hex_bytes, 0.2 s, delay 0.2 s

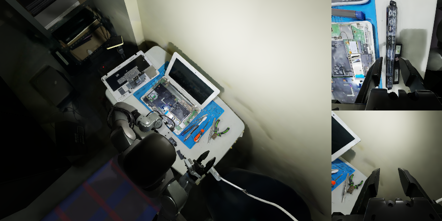R 203 798 -60, 63 -28 73, 37 -72 -59, 40. L -18 965 66, 20 95 -23, -74 -1 -68, 35. Camera 1004, 0 98 18, 100 0 0

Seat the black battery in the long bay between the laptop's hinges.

8008008008008008008367FC7FE83780080080091F
